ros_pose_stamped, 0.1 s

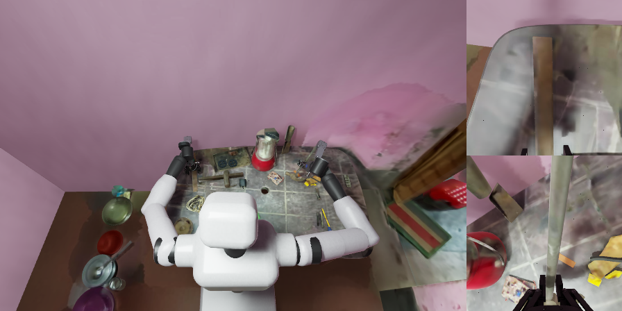R 507 -365 138, 50 3 -86, -44 -85 -29, 12. L 526 256 43, 7 1 -100, 15 -99 0, 50. Camera -165 -9 1294, 54 2 -84, 0 -100 -2
right_pose: {position: {x: 0.5068, y: -0.3645, z: 0.1378}, orientation: {x: -0.929, y: 0.262, z: -0.246, w: 0.088}}
right_gripper: {position: 0.0123}
left_pose: {position: {x: 0.5257, y: 0.2559, z: 0.0430}, orientation: {x: -0.997, y: -0.073, z: -0.037, w: 0.002}}
left_gripper: {position: 0.0500}

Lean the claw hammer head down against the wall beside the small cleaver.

right_pose: {position: {x: 0.5324, y: -0.3792, z: 0.1436}, orientation: {x: -0.927, y: 0.242, z: -0.270, w: 0.095}}
right_gripper: {position: 0.0000}
left_pose: {position: {x: 0.5258, y: 0.2550, z: 0.0389}, orientation: {x: -0.997, y: -0.075, z: -0.028, w: 0.002}}
left_gripper: {position: 0.0503}
